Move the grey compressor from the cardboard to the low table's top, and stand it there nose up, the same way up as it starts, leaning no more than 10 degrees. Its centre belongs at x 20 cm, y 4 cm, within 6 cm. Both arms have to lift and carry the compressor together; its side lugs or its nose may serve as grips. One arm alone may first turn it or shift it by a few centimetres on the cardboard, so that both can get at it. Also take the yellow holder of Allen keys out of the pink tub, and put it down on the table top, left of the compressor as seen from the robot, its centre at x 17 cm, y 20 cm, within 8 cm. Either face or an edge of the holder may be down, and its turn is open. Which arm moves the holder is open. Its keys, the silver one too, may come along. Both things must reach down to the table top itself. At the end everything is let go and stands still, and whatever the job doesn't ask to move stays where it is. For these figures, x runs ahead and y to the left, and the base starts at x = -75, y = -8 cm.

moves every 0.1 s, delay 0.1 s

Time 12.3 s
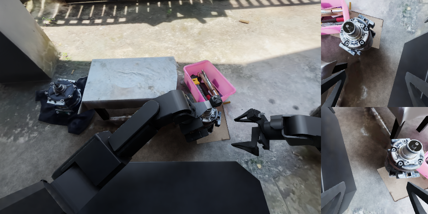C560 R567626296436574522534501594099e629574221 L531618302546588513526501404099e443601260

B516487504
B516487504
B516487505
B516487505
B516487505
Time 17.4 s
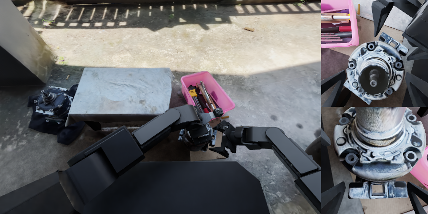C560 R558662301438576521533501594099e613589231 L544645307545589512526500404099e451598267

L500499501
hold
R500499501500500499489 L500499502500499500461
R500499503500500499489 L500500503500499500461
R499498503501500500486 L500499502500500500462
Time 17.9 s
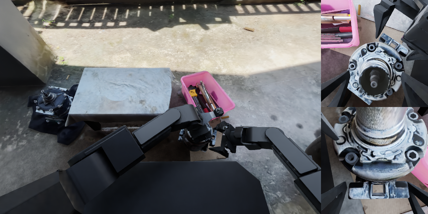C560 R558662301439576521533501594088e613590231 L543645308545589512527500404064e452598267

R499499502500500501492 L500499502500500500482
hold
hold
hold
hold
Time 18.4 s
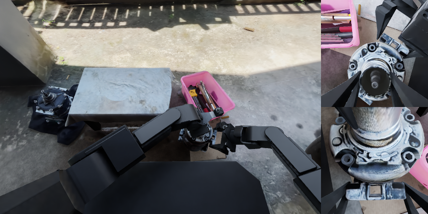C560 R559662302439576521534501594080e613590232 L543645308545589512527500404045e452598267

R500499500500500500460 L500499501500500500460
R500499500500500500460 L500499501500500500460
R500499500500500500460 L499499502500499500460
R500499500500500500460 L499499501500499500460
R500499500500500500460 L499499501500499500460
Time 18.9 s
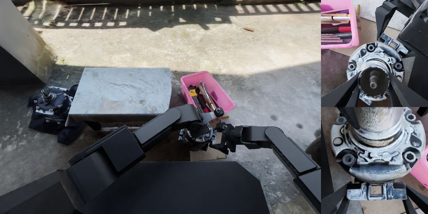C560 R558662302439576521534501594076e613590232 L544645307545589512526500403042e452598267

R498497501500500498490 L497498502500499498490
R496495502499500496490 L493498503499500496490
R492493502498500495490 L487498506498499494490
R487492502499500495490 L485496507497499492490
R485490504499500495490 L482495508497499492490
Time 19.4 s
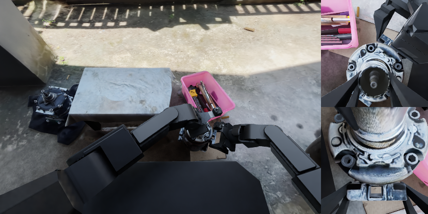C560 R557661302447583517534502594076e611591232 L542645308551585509525495403042e448598267

R485488504499499495490 L481495508497499492490
R485488505499499495490 L482494508498498493490
R486489505500499496490 L484494507498498493490
R488490504500499499490 L487494506499499495490
R490490503500500499490 L489493506499499495490
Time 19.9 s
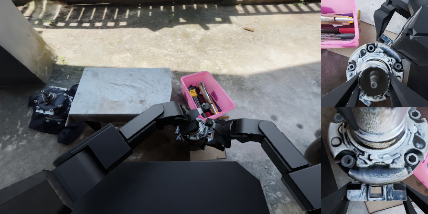C560 R554659303456589514534502594076e607594233 L537645310558581506525489404042e443597267

R490489504500500499490 L489492506499499495490
R490489504 L490491506499499496490
R493488504502499500490 L493490506500499496490
R494486504 L494488506500499496490
R494485505503499501490 L495486506501499497490
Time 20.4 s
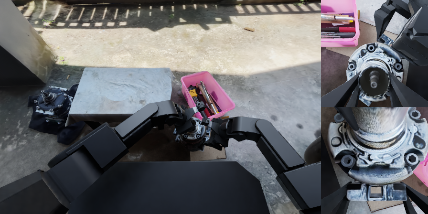C560 R552658303459591512534503594076e605595233 L534645310561579504524486404042e440597267

R496484505503499502490 L496485506501499497490
R496485506503499502490 L497485506502499497490
R496485507504499502490 L497485507503499497490
R497485507504499502490 L498485507503499497490
R497485507504499502490 L498485507503499497490
R497485507504499502490 L498485507503499497490
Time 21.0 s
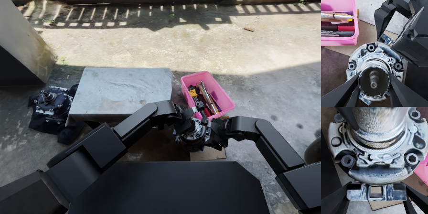C560 R551658302460591511534504594076e605595233 L533645309561579503525485404042e440597266

R497485508504499502490 L498485508503499497490
R497487507504500502490 L500487508503500497490
R498490506503500502490 L501490507
R499493504 L502493505
R499495502 L502494504
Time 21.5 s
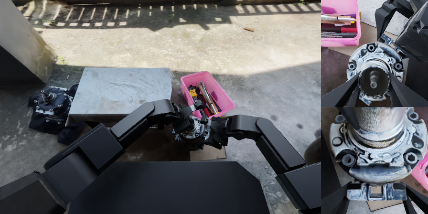C560 R550656303459590513533502594076e605595233 L532643310562578505525486404042e438597266

R499496502 L502495503
R499496502 L502495503
R500498501 L501497502
L501498502
L501499502
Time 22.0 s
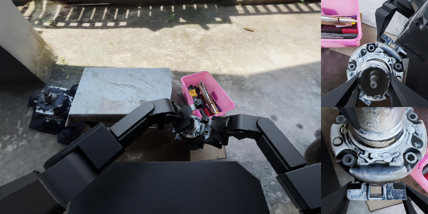C560 R550655304458590514534501594076e606595233 L532642311563578505525486404042e438597266

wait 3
R499494499 L499494501
R499487499 L499487501
R499476501 L500476501
R499469501 L501468501
R499460501 L501459501
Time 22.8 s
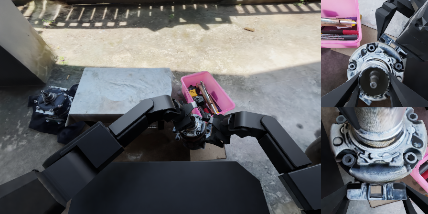C560 R550647304458590512534503594076e607594233 L533634311562578505525486404042e438596267

R498455501 L501453501
R498448502503499500490 L502446501
R498444503503499500490 L501442502
R499441505504499499490 L501440504503499498490
R500439507505499499490e529471522 L499439507504499498490
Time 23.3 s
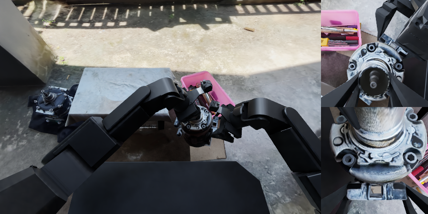C560 R550624302457590511534505594076e613588236 L532611310562579503525484404042e437593271

R498440508504499499490e531466528 L498440507503499498490
R498441508504498497490 L497441507e495476530
R487446513504499497490 L487446512e483469534
R475451516503499499490e501481545 L477449515505501500490
R467467517e497481549 L470463516504500500490
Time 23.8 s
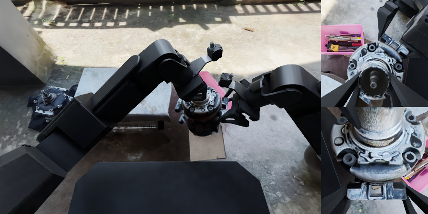C560 R544595308458590514534502594076e620578251 L526582315563578505525486404042e431582282

R469478518 L470477516e467473512
R472486516 L470486517e463470511
R467491518e482493538 L468490518
R466495521 L466494521
R466498522 L466497522e466474499
